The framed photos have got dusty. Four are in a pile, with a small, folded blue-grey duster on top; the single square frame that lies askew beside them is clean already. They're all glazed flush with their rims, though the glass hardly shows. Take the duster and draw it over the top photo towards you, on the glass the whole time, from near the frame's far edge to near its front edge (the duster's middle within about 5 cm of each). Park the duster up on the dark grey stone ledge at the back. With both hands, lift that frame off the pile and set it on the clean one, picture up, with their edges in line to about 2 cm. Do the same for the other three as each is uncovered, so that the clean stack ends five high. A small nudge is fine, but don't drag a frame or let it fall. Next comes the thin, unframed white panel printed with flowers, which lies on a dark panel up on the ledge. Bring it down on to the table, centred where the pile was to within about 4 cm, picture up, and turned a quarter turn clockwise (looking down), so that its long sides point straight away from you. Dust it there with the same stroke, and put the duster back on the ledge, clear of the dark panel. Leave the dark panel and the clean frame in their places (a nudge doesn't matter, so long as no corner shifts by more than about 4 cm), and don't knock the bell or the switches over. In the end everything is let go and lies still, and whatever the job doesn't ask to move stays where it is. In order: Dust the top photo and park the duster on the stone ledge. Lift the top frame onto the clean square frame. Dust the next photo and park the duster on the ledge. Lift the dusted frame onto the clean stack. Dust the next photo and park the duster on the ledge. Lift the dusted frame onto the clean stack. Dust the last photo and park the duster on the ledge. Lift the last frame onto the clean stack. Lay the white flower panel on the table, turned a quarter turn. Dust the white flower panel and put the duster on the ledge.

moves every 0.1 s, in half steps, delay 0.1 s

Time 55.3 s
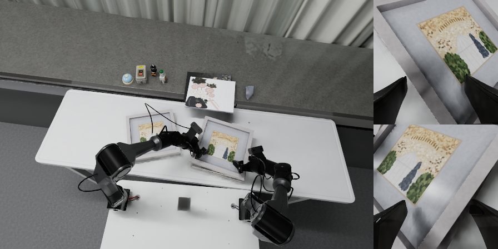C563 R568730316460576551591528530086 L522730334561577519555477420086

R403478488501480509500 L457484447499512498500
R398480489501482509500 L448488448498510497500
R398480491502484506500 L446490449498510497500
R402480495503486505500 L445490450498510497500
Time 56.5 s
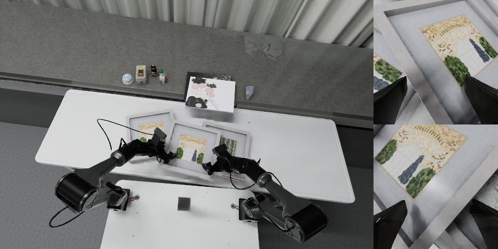C563 R530731315452580537584529546086 L482729329556577530568478430086

R405434579535484506500 L447506465483500492500
R404432580536482508500 L451506467484500489500
R402430581534482509500 L453506471483500487500
R401428579534480509500 L459506472483502487500
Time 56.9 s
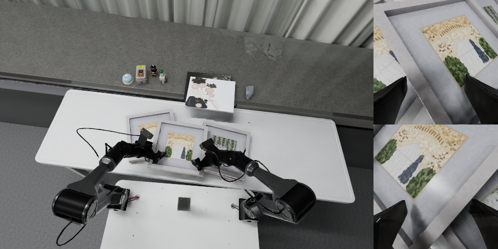C563 R517731320449580532579529554086 L468729330553577535574477437086

R401424584535480511500 L467506478483502485500
R403424582534480512500 L472508482482502483500
R402422581532478513500 L478508483484504482500
R404418580532478513500 L485510488483504480500
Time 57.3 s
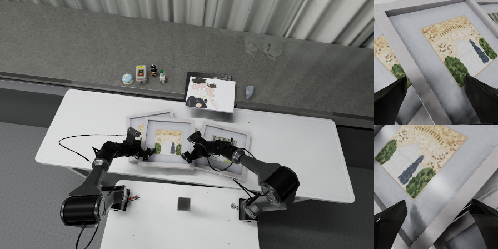C563 R505731329446579528573528562086 L455728333549577542581478445086

R405414579530478514500 L493512493482506478500
R405410579530478514500 L499510498483506477500
R405404579531476516500 L505506504486506474500
R406398576532476517500 L510506505487506472500
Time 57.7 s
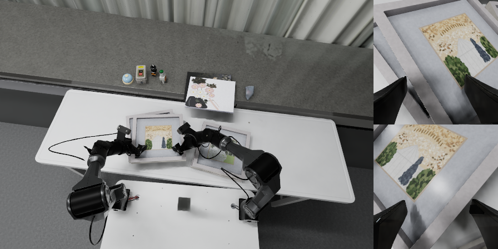C563 R493732339442579522566529569086 L443730338543578546586480454086

R411394565532478517500 L521506503489510471500
R430404547533484515500 L540516492490516469500
R446416527532488513500 L557524481491520468500
R457422511529490512500 L567524474492524469500
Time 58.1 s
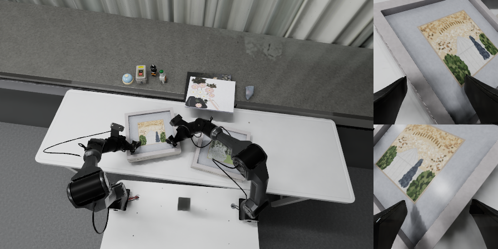C563 R486734349441578519561529574086 L436733342540578548589479460086

R460424504528490515500 L571522470491522470500
R459420502525490517500 L571516467486522471500
R460426500521492515500 L573512466484522470500
R466432498515494512500 L573510461481522470500
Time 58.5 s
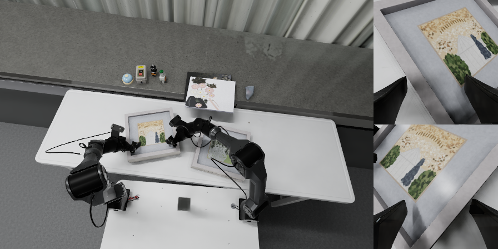C563 R485736349440578518559528576086 L435737343539578548589480460086

R471438499511494510500 L570508461476520470500
R486440516513498506500 L552510467479514478500
R505442530518502503500 L533514474482508483500
R518436536523504502500 L521506473483508485500
